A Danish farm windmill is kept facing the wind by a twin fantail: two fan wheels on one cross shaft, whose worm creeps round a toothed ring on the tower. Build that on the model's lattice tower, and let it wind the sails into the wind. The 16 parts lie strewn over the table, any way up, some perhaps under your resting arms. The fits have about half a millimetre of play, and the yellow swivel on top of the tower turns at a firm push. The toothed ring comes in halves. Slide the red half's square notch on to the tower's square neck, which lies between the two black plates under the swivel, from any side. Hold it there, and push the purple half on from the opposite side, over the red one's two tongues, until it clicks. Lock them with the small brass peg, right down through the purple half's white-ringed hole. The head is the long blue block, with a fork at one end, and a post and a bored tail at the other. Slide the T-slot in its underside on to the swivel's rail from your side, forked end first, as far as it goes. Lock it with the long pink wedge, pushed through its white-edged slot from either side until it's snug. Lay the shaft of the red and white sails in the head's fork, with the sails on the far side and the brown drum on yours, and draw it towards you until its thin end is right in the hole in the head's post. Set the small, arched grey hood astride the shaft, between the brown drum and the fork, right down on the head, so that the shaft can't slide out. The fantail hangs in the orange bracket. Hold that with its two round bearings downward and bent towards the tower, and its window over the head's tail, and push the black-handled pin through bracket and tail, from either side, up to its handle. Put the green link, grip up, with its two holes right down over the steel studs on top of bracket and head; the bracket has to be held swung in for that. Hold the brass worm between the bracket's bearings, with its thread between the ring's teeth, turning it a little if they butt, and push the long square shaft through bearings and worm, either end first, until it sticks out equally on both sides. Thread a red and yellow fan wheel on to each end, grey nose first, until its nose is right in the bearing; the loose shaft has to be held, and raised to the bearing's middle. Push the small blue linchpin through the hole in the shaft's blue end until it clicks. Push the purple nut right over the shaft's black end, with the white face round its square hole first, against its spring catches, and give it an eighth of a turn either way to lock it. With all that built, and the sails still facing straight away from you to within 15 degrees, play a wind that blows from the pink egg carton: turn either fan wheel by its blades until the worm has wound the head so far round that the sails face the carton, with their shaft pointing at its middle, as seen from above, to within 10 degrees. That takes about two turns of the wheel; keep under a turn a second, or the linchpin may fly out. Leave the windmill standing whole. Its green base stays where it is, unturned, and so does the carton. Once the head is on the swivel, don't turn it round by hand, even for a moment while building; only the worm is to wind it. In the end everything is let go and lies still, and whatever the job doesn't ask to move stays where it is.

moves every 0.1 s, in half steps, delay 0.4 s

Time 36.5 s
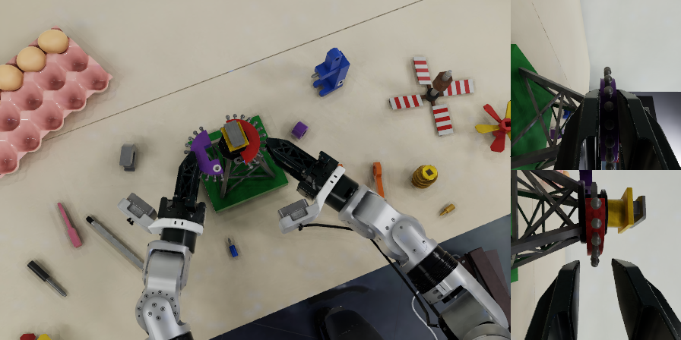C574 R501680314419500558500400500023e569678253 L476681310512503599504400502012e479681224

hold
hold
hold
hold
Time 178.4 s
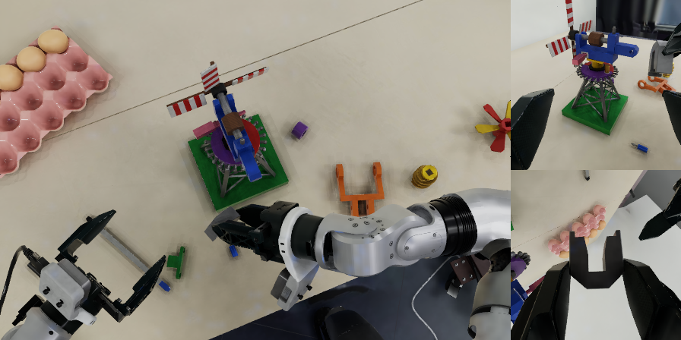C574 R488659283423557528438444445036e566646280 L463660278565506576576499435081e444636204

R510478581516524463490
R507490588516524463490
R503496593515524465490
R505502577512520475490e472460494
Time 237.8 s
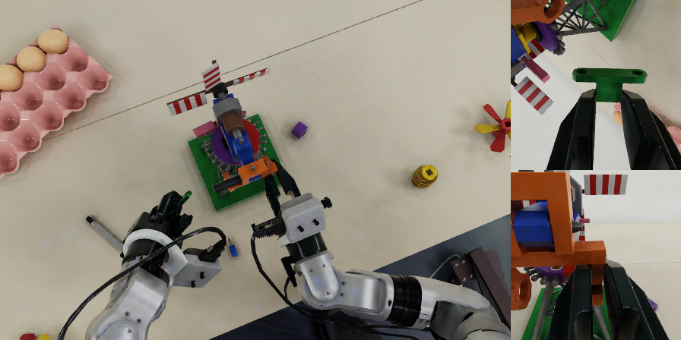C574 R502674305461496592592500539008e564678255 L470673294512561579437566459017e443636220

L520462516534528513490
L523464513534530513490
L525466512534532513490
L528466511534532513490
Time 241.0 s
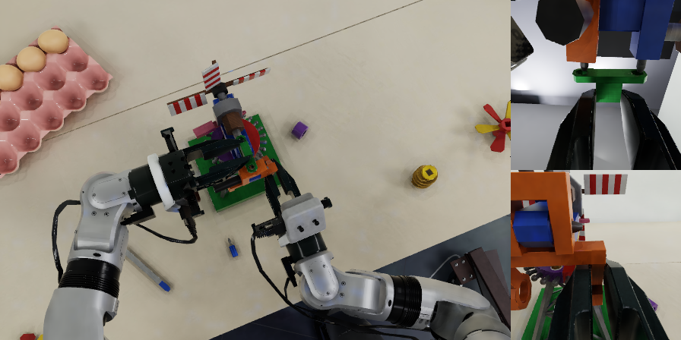C574 R502674305461496592592500539008e564678255 L495653302593502537463503593017e454644243

L502492501
L499494502
L499494502
hold
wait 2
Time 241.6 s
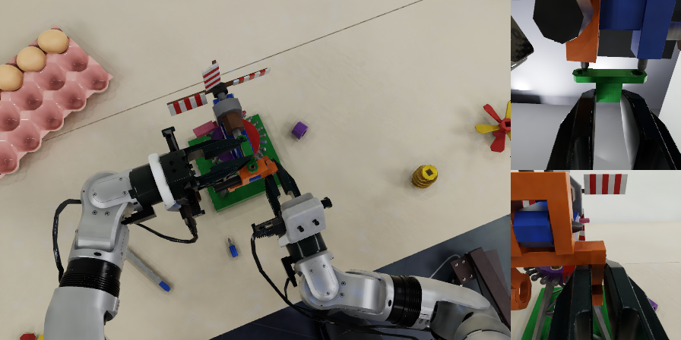C574 R502674305461496592592500539008e564678255 L496652302593502536464502593017e454644243

hold
L500502500
hold
L500504500
L500504500
L500504500499502502490
L500506500
L500506500
L500504500
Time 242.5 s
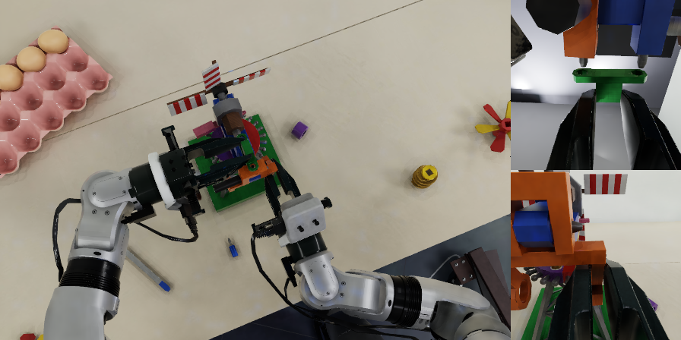C574 R502674305461496592592500539008e564678255 L496652303593502537463502593017e454644243

L500504500
L500504500
L502506501
L500508500
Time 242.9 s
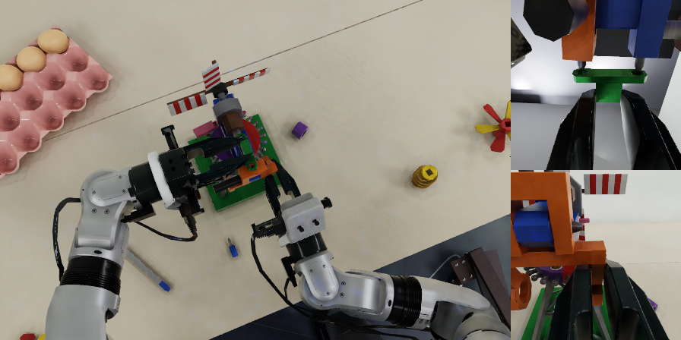C574 R502674305461496592592500539008e564678255 L495652303593502536464503593017e454644243

L500510500
L498512499
L501514498
L501514498
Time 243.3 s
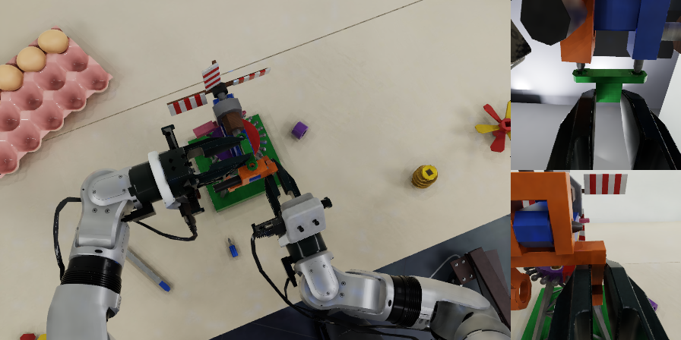C574 R502674305461496592592500539008e564678255 L496653303593502536464502593017e454644244

L500514500e503496503
L500514500e502496505
L498512499
L498508499
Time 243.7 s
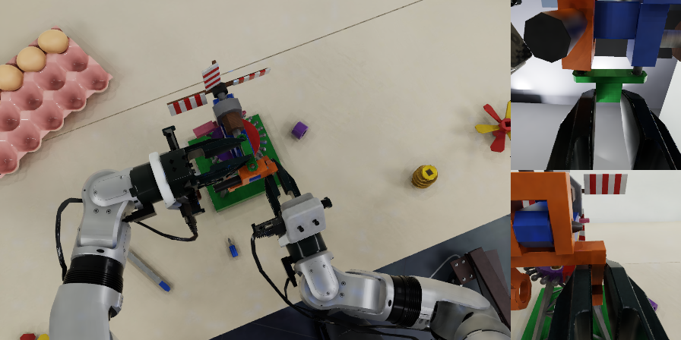C574 R502674305461496592592500539008e564678255 L496654303593502536464502593017e455645244

L498508499497500501490
L499510497
L499510497
L498508499
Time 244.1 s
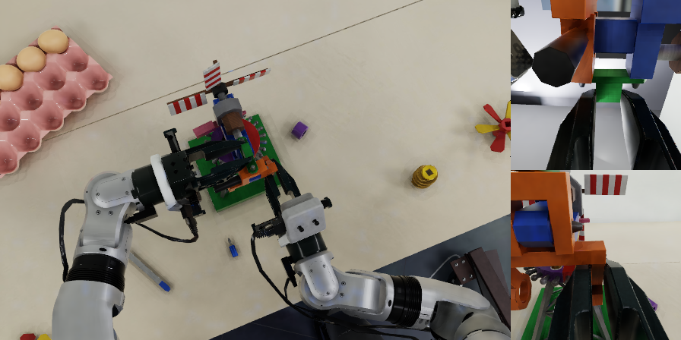C574 R502674305461496592592500539008e564678255 L496656303593503536464502593017e455644244

L498508499
L498508499
L501508498
L500508500
L498508499
L498508499
R500500500499500502519 L500504500
R500500500499500502519 L500500500500500500490
R500502500500500500514 L500498500502500501514
L498500499500500500509
L500498500500500500506
L499494502
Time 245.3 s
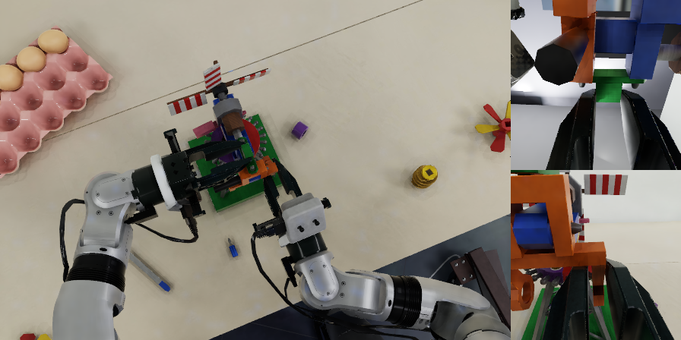C574 R502674305461496592592500539018e564678255 L496656303593503536464501593017e455645244

L499494502
L499494502
L475492493503498497500
L448490484
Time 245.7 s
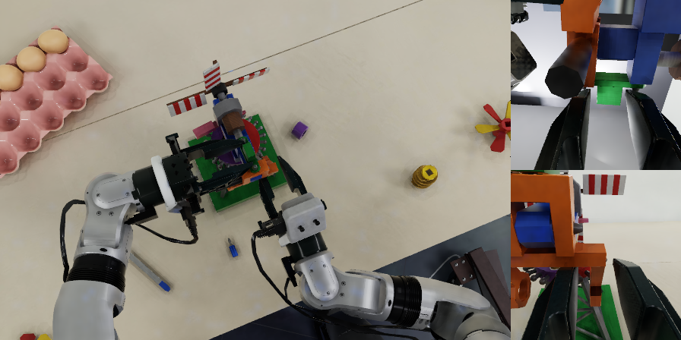C574 R502674305461496592592501539026e564678255 L496657303593504535465503593026e455645244

R512502475 L436478495502488484500
R521502450 L437466512500478472500
R533476446498494493500 L449464521498474465540
R540452457499486487500 L457464524498472467540
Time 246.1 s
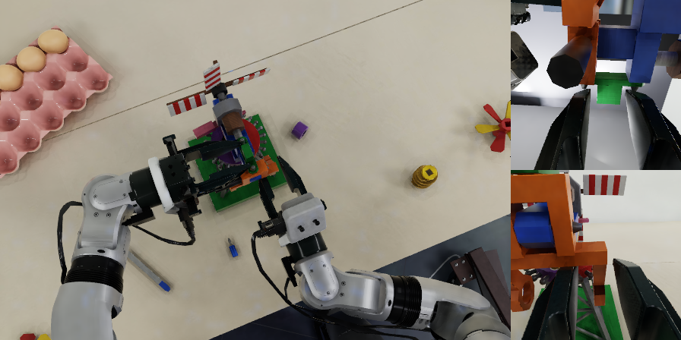C574 R502674305461496592592501539026e565678254 L492657301593504536464504593026e454645243

R535452470496484488500 L467470519499478474540
R538458495491480484500 L468470522500478472523
R546462520490474477500 L465470525498476467510
R533474519490480481500 L474476518499482474500
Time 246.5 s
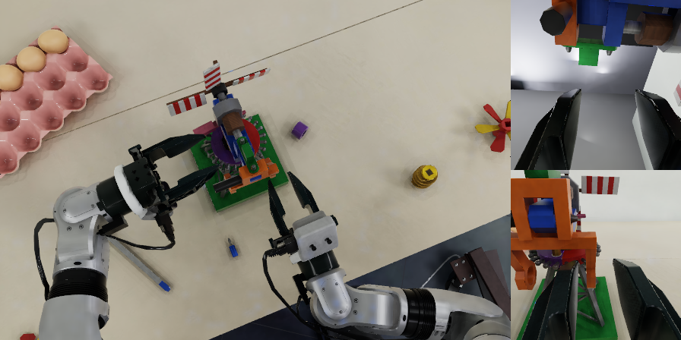C574 R506672299459497591591497541026e570677253 L484654303588492546455510588049e453646241

R534486517487478484521 L473478515497482473500
R545500522484474481521 L466480517494478470500
R565506531482472474511 L457484518491474462500
R563502532483472478500 L453488516492474460500
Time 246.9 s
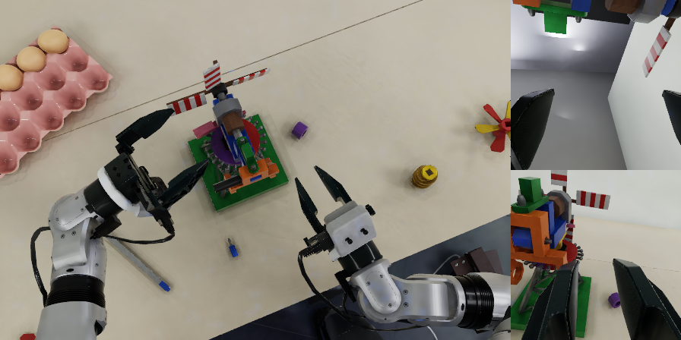C574 R515665299449505586585487552026e582667256 L478650307579480559445520581081e452647239

R567506532482474480500 L455492513490476460500
R570506531483474483500 L453494510489476462500
R546492526492482493500 L468492505493484474500
R543488527496484494500 L470494506495486474500
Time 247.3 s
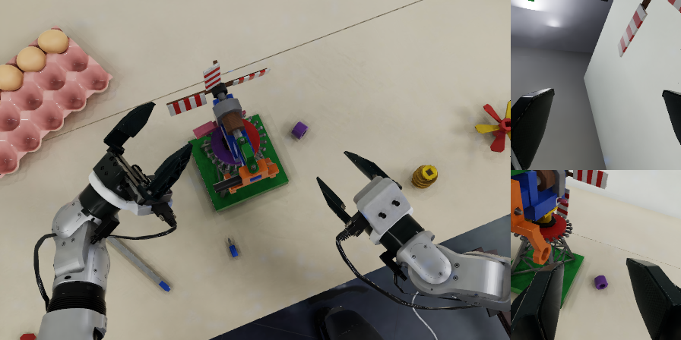C574 R524668302437524574572481567046e594650255 L472649310565470570439534572081e451649237

R553500524492482488500 L466500504491484473500
R557508524490486486500 L469502503493486474500
R557506524492486486500 L471500502493488474500
R566520519487484484500 L467502502491486473500
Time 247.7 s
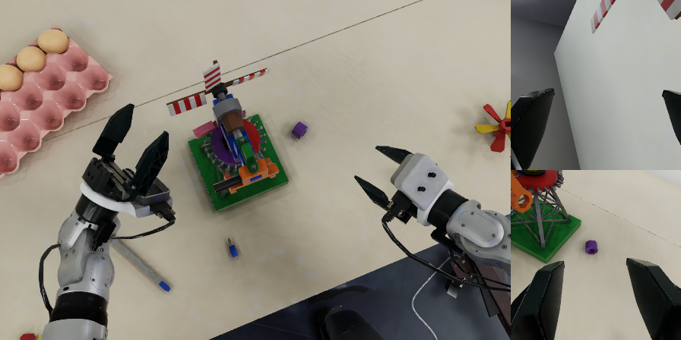C574 R535672304431540560558482579046e598633251 L465649311550465579439551561081e451651235

R568528518485486484500 L471504502491488473500
R570532514485488484500 L470504501490486475500
R572540508484486485500 L470504499491486473500
R577546506482488485500 L470506499491486473500
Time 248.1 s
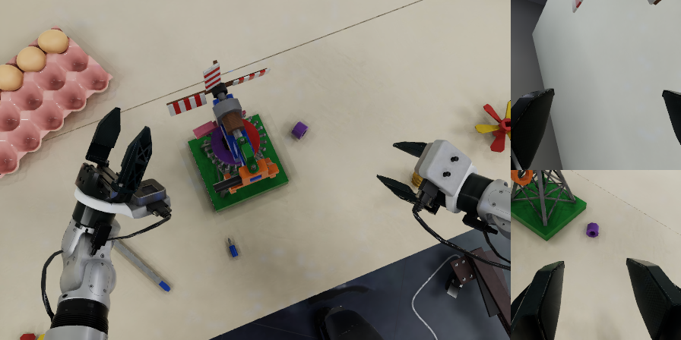C574 R545676306428552546546486588046e598631249 L460651312536464586443565551081e450652233

R579556500480490484500 L468504499491486473500
R581570490477492483500 L468506499490486475500
R581568490479492483500 L468506499490488475500
R562546496486496486500 L478502500495492481500
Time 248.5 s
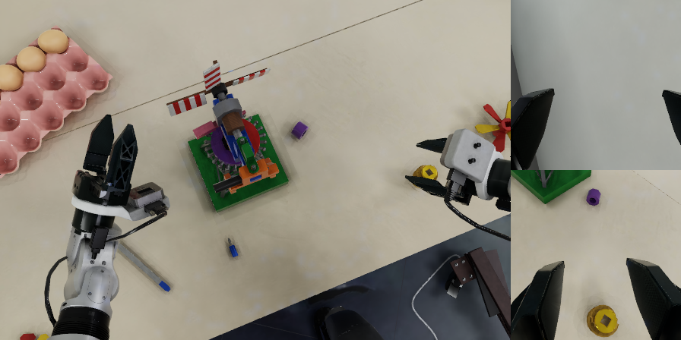C574 R555681308427560534534490593046e597633252 L455654312523466591450576541081e449653230

R538540502491500490500 L473506498492490476500
R519540507494500493500 L465514497488486470500
R512528509496502494500 L459518495485484462500
R517512506498504493500 L459518495483482459500
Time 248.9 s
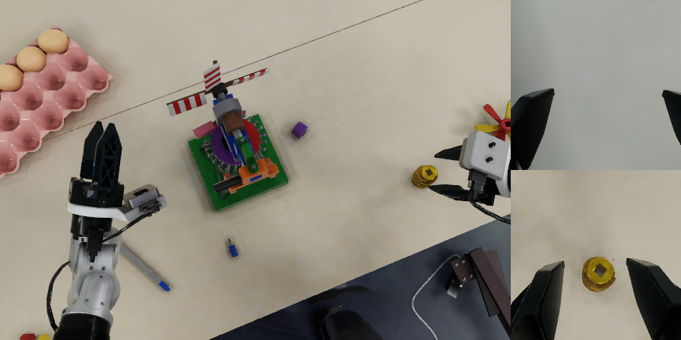C574 R564691306429567521527498596046e597641253 L450656312513469594457584533081e449654229

R516500504 L462518494483484459500
R514494508 L464516493483486459500
R514494509 L465516491483486459500
R512492509 L469516490484488458500
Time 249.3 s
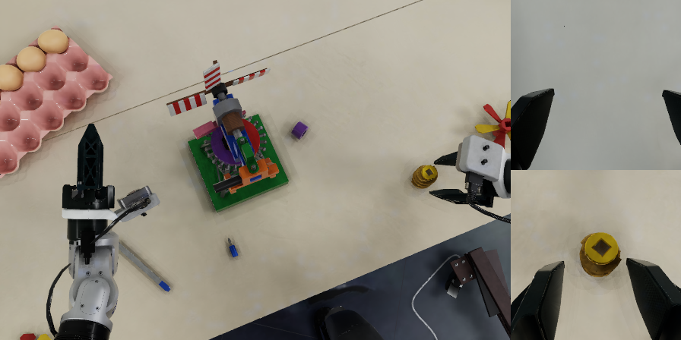C574 R566698306431570517524501597046e595646255 L445659312500477597471593522081e449654227

R508494507 L474518490484490458500
R504494506 L476516491484492458500
R502494507 L481516488485494456500
R500496504 L486514486485496456500
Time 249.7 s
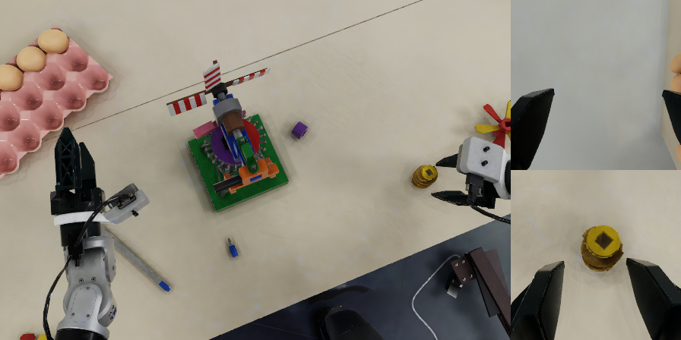C574 R567698305432571516525501597046e595646255 L439664310487490599493599509081e448654224

L493514485485498456500
L498512484485500456500
L504510484487504455500
L507508481487504455500
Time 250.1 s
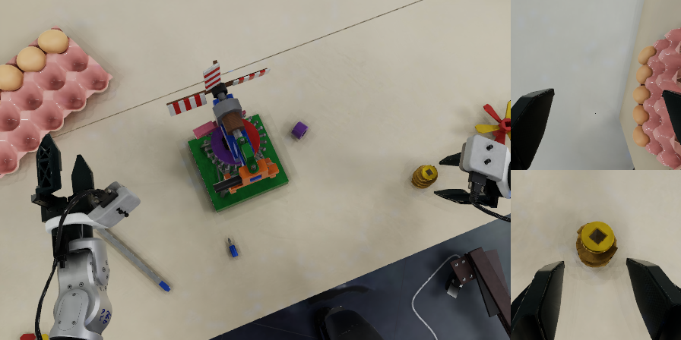C574 R568697306432571518526501596046e596646255 L434669308480508598521598496081e446653222

L513506482489506455500
L518504481489508455500
L525502480492512454500
L528500478494512455500
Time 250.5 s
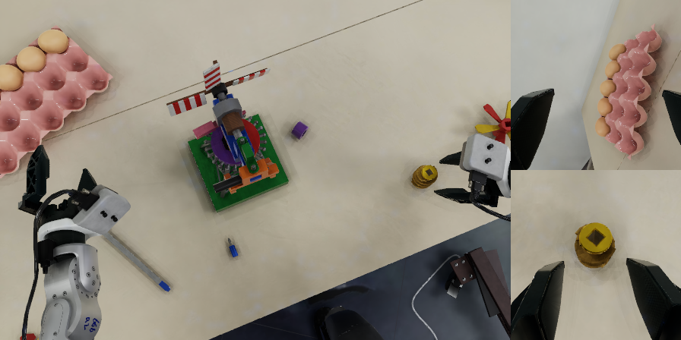C574 R568697306432571518527501596046e596646255 L433672305484521596543589487081e445651219

L530496477496514455500
L532492478496514455500
L533490476496514455500
L535490477496516455500
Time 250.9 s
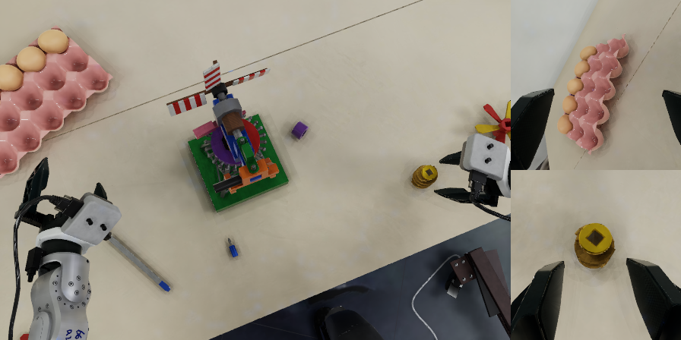C574 R568697306432571518527501596046e596645255 L436675301495532595564573478081e445649215

L535488475497516456500
L535484475499516457500
L535478470499518457500
L539474470501520458500
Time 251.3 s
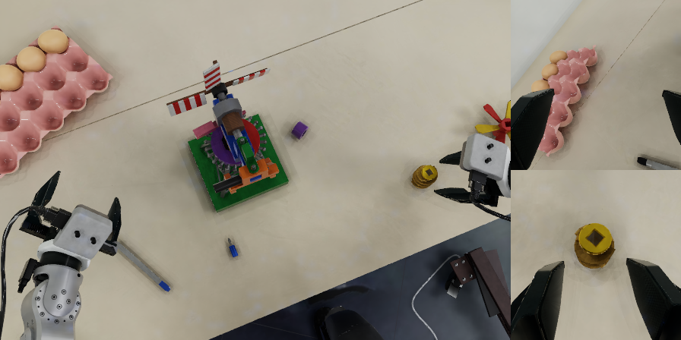C574 R568697306432571518527501596046e596645255 L442676296512536592579552469081e444648212

L540464468503522458500
L543458467505524459500
L541448466509524465500
L536448469511522470500
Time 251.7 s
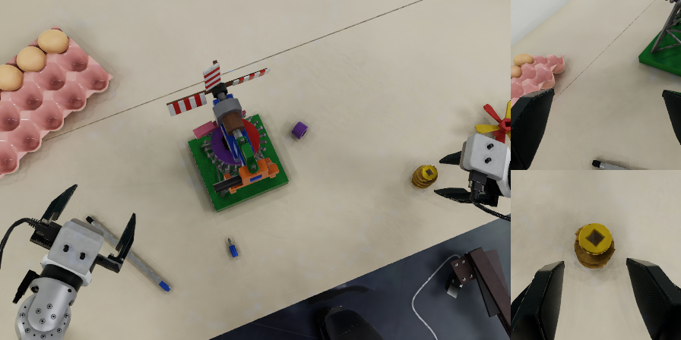C574 R568697306432571518527501596046e596645255 L448675291531534589587529459081e444647209

L532450474513520477500
L519464484509512486500
L516470487506510490500
L514474486506508490500
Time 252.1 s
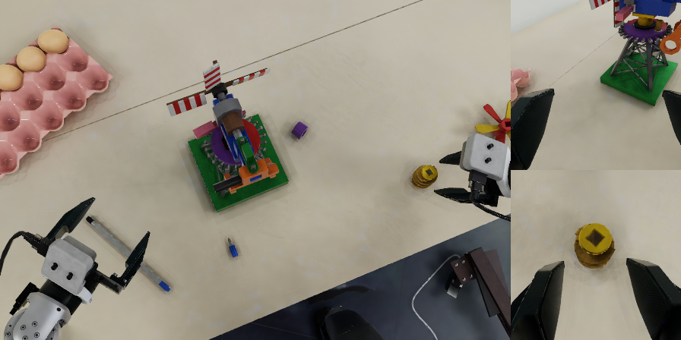C574 R568697306432571518527501596046e596645255 L455670285549524584585510448081e444646205

L514474486506508490500
L512476490505508491500
L510478491505508491500
L510480491505506493500
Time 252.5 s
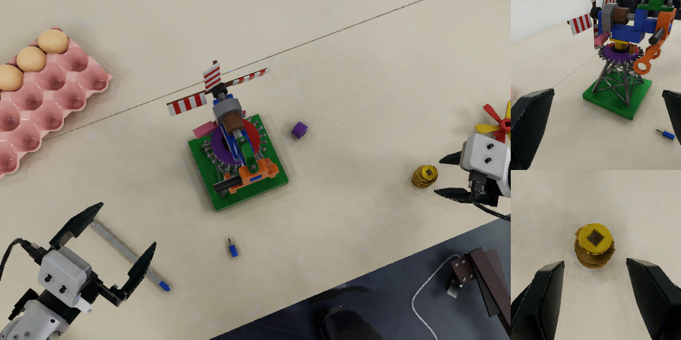C574 R568697306432571518527501596046e596645255 L459664281558514580581504441081e444644203

L509480488505506493500e499486497
L511482489505506493500
L507488492502504494500
L506494496
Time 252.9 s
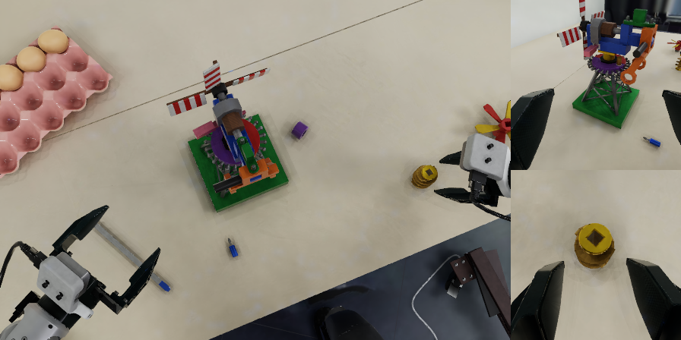C574 R568697306432571518527501596046e596645255 L461662280562510578578501438081e444643202

L501498496
hold
hold
R493510502
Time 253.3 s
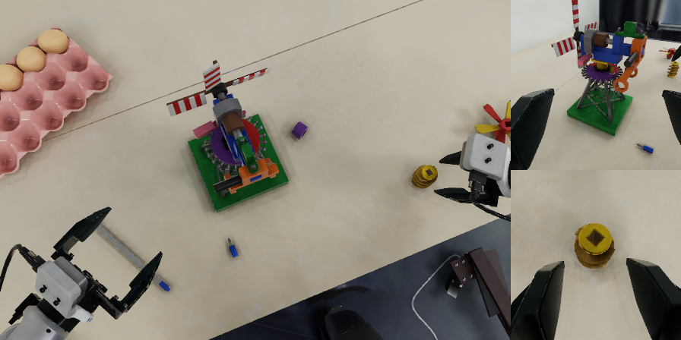C574 R568697306432571518527501596046e596645255 L462659279564506577577501436081e444642202

R486518503499498502500
R484524502
R493522497
R493518497
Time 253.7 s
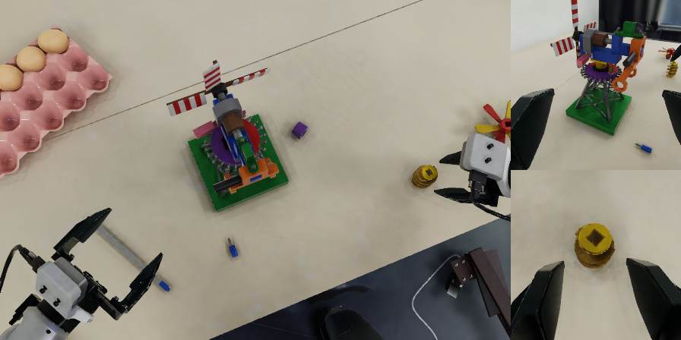C574 R567697307432571518527501596046e595646255 L462660278564506577577500436081e444642202

R492518499
R490518498
R490518498
R493514497
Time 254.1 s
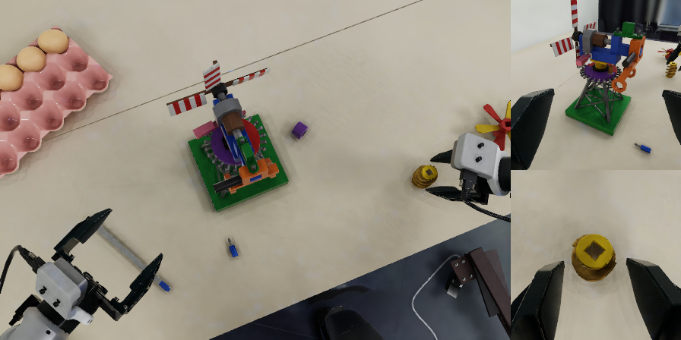C574 R565699308431570518526500597046e594648256 L462659278564506576577500436081e444642202

R494512498
R497510497
R494510498
R497510497
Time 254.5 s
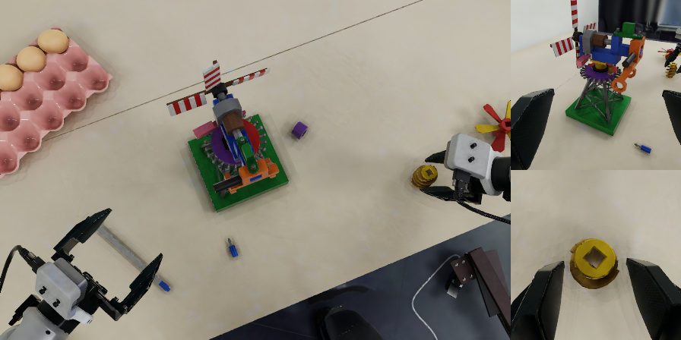C574 R563701308431570518526501597046e594649257 L462659278564506576577500436081e444642202

R497508497
R499506497499498497460
R497506497501498498460
R499506497498500499469
